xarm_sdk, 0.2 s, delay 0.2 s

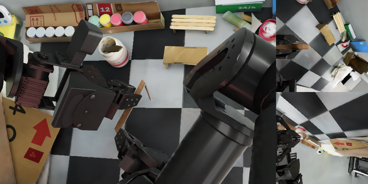R 251 39 142, 69 62 -38, 8 46 88, 0. L 336 17 150, 5 -58 -81, -76 -55 34, 16. Camera 131 -213 852, 28 28 -92, -1 -96 -29
right.set_servo_cartesian([250.6, 39.2, 141.8, 113.4, 15.8, 138.5])
right.set_gripper_position(0)
left.set_servo_cartesian([336.4, 17.0, 150.3, 157.1, -28.1, -43.1])
left.set_gripper_position(130)

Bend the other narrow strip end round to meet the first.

right.set_servo_cartesian([255.9, 79.0, 134.5, 112.9, 15.3, 138.9])
left.set_servo_cartesian([336.3, 16.9, 150.3, 157.0, -28.1, -43.0])
left.set_gripper_position(0)
